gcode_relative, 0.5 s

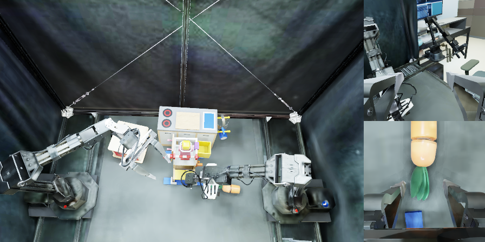R 53 -163 29, -2 -26 -97, -100 9 0, 56. L 24 68 407, -61 -78 -15, -77 63 -10, 61. Camera -214 14 1245, 44 -1 -90, 2 -100 2

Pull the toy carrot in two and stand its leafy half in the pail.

T1 G91 G1 X-0.9 Y-1.1 Z-6.4 A0.0 B0.0 C-0.2 S52.8
T2 G91 G1 X-0.5 Y-0.2 Z-0.5 A0.0 B0.0 C0.0 S61.2
